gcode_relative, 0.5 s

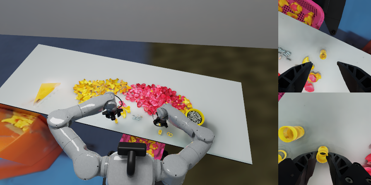R 413 -205 34, 0 1 -100, 85 53 0, 23. L 397 172 152, 0 0 -100, -25 97 0, 49. Camera -116 -28 1301, 55 1 -84, 6 -100 2

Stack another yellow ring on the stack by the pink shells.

T1 G91 G1 X0.5 Y0.3 Z3.9 A-0.1 B0.0 C-0.2 S37.3
T2 G91 G1 X0.0 Y0.0 Z0.0 A0.0 B0.0 C0.0 S50.5
